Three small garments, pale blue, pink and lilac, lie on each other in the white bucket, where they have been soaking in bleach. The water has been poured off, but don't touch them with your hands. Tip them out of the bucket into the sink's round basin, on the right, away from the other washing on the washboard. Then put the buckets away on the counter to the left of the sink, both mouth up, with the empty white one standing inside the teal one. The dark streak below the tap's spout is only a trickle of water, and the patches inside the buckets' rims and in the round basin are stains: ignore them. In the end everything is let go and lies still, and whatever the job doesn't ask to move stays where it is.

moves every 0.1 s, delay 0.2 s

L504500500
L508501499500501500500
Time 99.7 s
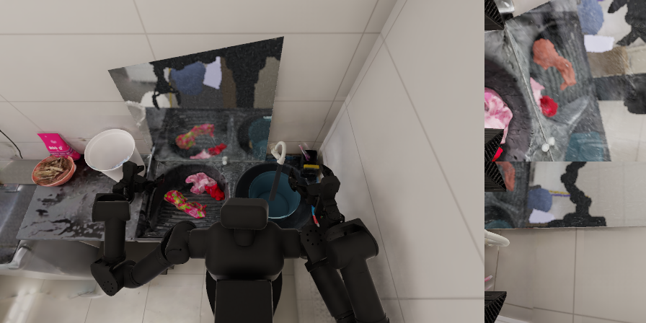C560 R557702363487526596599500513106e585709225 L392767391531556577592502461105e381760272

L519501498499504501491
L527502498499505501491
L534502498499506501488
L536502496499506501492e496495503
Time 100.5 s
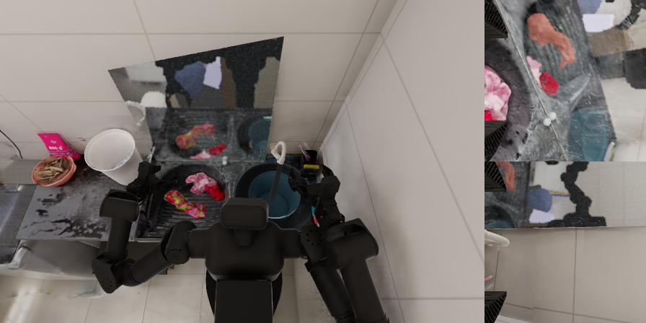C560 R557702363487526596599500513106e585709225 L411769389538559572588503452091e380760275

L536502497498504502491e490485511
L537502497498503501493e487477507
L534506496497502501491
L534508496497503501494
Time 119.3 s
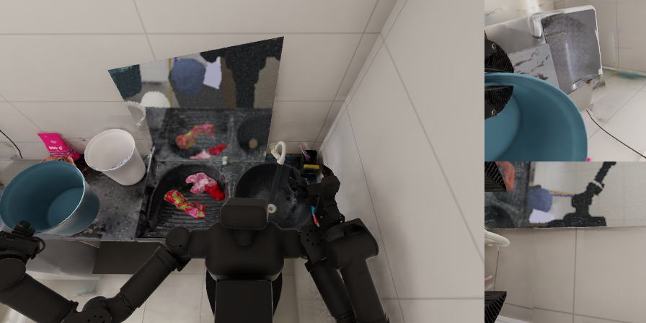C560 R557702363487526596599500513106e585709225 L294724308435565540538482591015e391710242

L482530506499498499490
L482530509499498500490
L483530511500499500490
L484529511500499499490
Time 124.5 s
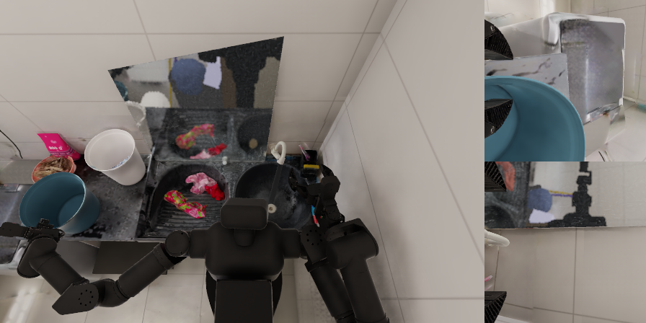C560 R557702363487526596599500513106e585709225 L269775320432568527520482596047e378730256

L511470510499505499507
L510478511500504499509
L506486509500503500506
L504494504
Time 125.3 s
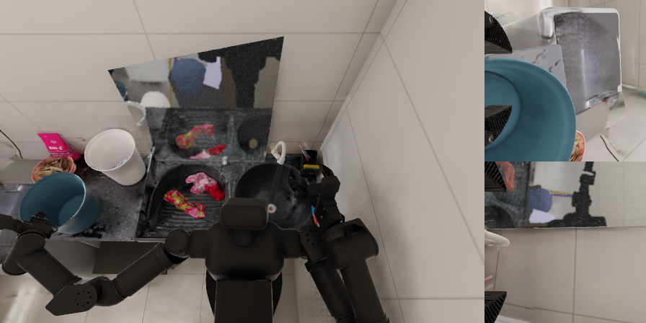C560 R557702363487526596599500513106e585709225 L274761323435570530527484595061e378724257

L501501503
L501501502
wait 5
L502498503500501500500
L505495506500502499500
L510489513501504499500
L512485518501506500500
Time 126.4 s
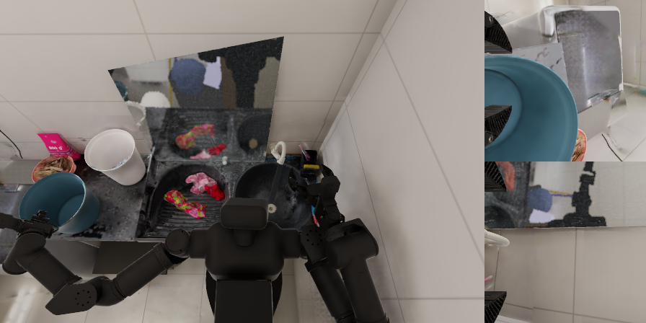C560 R557702363487526596599500513106e585709225 L275761324436570531528484595061e377723257

L515483522501508500500
L518481526501509500500
L519481525502510500500
L520482525502511500500
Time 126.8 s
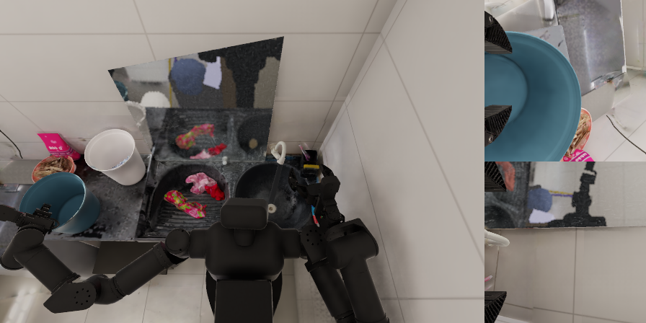C560 R557702363487526596599500513106e585709225 L280756332440571538537482591061e377721258

L519483525502511501500
L520482527503512502500
L519483525503512502500
L518484525503512502500
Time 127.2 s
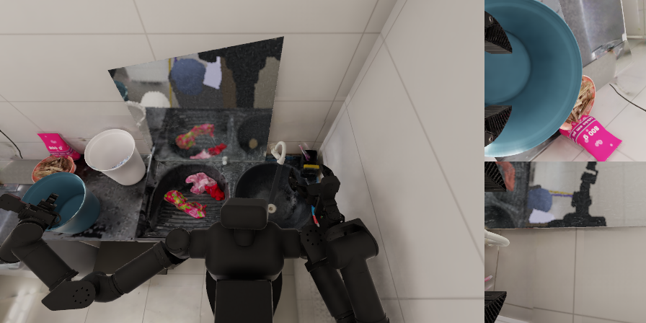C560 R557702363487526596599500513106e585709225 L289749343447569549551479583061e376720260

L518485527504512503500
L517486528504513504500
L516488530504513505500
L515488531504512505500
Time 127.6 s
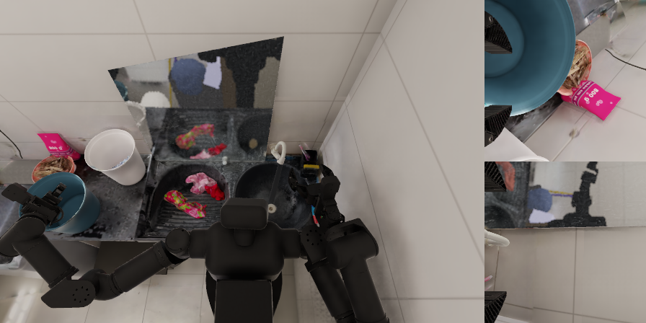C560 R557702363487526596599500513106e585709225 L297744354456565562566477572061e375719262

L512492531503511504500
L508495527502509503500
L505496521501507503500
L502499516500505503500
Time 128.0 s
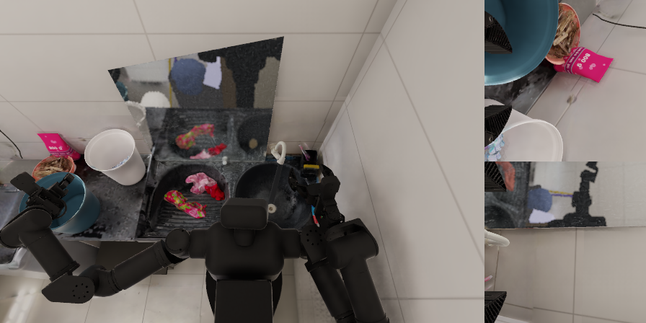C560 R557702363487526596599500513106e585709225 L303740366464560572579478558061e374720265

L501499514500503502500
L500500511500503501500
L499500509
L498499507501501502500
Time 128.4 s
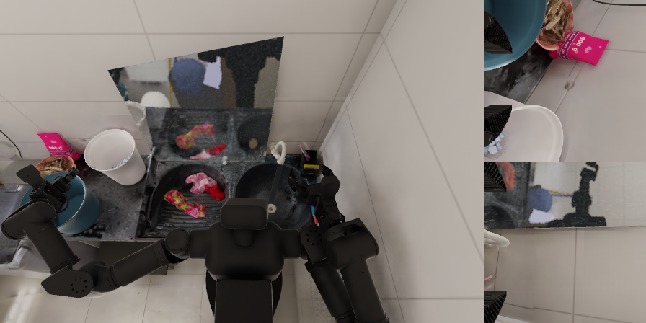C560 R557702363487526596599500513106e585709225 L305740373468559575584480551061e372719268

L499499506
L500500503
L499499503500501501500
L500499506
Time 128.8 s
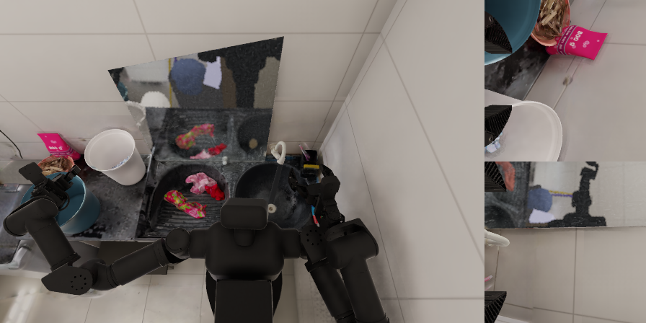C560 R557702363487526596599500513106e585709225 L305741376469558575585481550061e372719270

L499499506500502501500
L498499503
L497499501
L498498500
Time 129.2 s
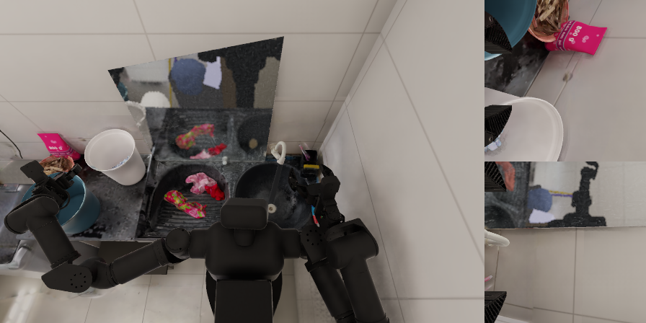C560 R557702363487526596599500513106e585709225 L306741378471558576586482547061e372719271

L498498500
L498498499
L498498499
L498499499
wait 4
L501500504
L502501507500501500500
L507503518499504501500
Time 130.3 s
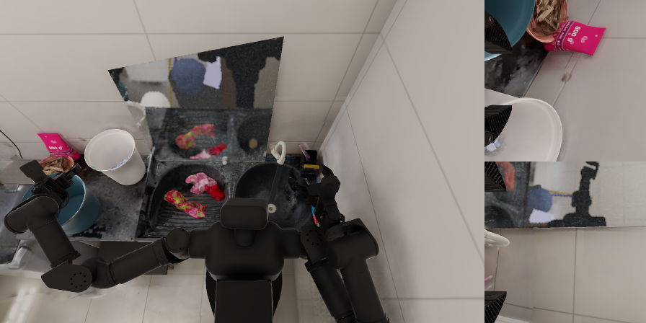C560 R557702363487526596599500513106e585709225 L305741378470558576586482547061e371719272

L509505526499505502500
L510508533499506502500
L508512533497507502500
L504517532497506501500
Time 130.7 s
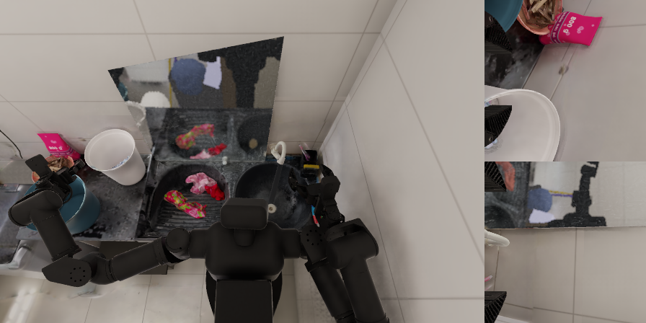C560 R557702363487526596599500513106e585709225 L307741386473557577589484543061e370718276

L501519531497505501500
L497524526497505501500
L497525524497505501500
L496518513
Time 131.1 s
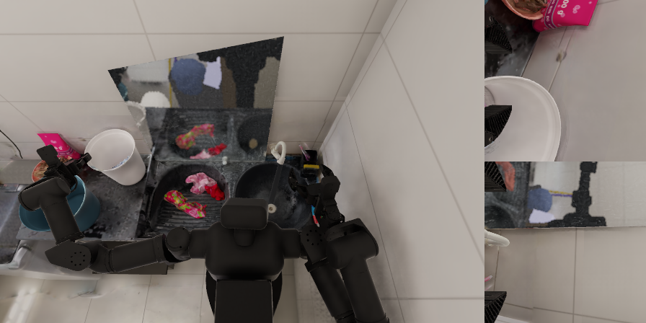C560 R557702363487526596599500513106e585709225 L308748399478559577593488536061e368718286

L499516511499503500500
L497517510499503500500
L498519510498503500500
L499513508499503500500
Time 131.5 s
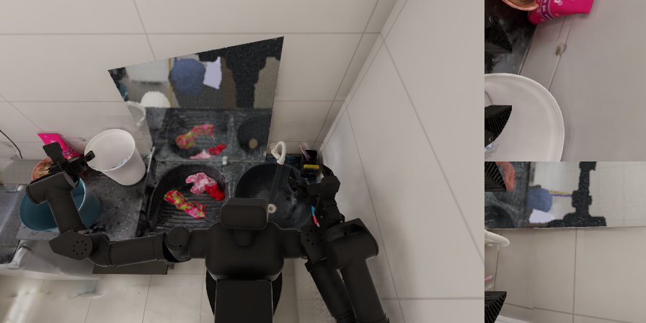C560 R557702363487526596599500513106e585709225 L307754405481561577594490532061e368719293

L499511506
L500511505499502499500
L501510504
L500508504500502500500
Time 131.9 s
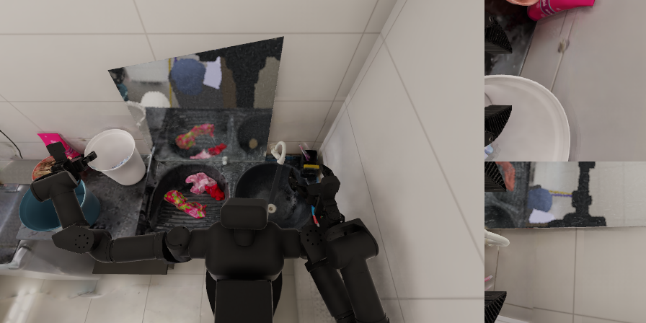C560 R557702363487526596599500513106e585709225 L306759408483561577595490529061e368720297

L500507503
L500508503
L501505502
L502505502499502500500
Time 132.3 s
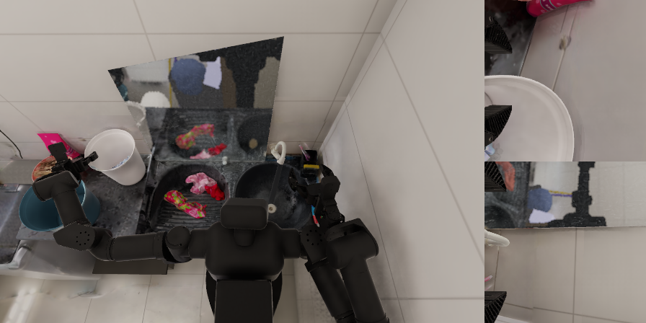C560 R557702363487526596599500513106e585709225 L305762409485561577596490527061e368721299

L501505502
L501503502500501499460
L501502501500500499460
L501502501500500500460
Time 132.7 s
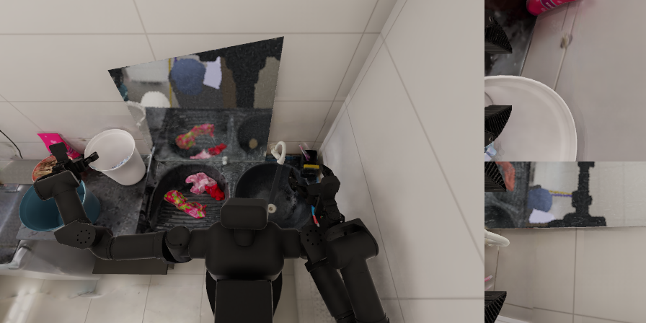C560 R557702363487526596599500513106e585709225 L305763410486562577596490525057e368721299

L502501502500500500465
L502501501499500500476
L500502500499500500486
L500502500500500500486
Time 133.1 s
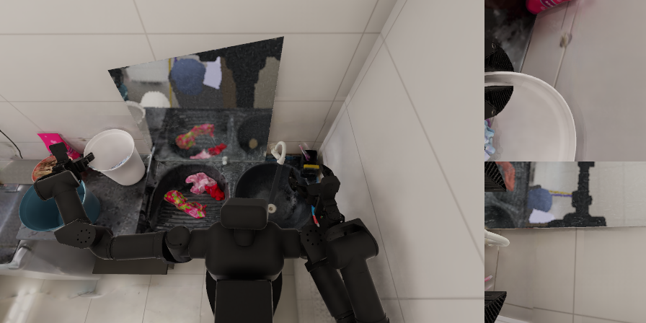C560 R557702363487526596599500513106e585709225 L305763410486562578596490525015e368721300

L500501500500500500486
hold
hold
hold
